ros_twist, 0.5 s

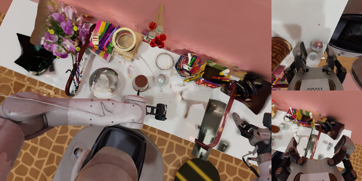R 459 -334 226, 78 24 -58, 30 -95 1, 126. L 310 28 18, 2 -8 -100, -96 -27 0, 68. Camera 313 41 855, 10 4 -99, 39 -92 0

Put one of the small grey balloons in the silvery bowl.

right_twist: {linear: {x: 0.000, y: 0.000, z: 0.000}, angular: {x: 0.00, y: 0.00, z: 0.00}}
right_gripper: {position: 0.126}
left_twist: {linear: {x: 0.002, y: 0.001, z: -0.001}, angular: {x: 0.00, y: -0.01, z: 0.00}}
left_gripper: {position: 0.023}
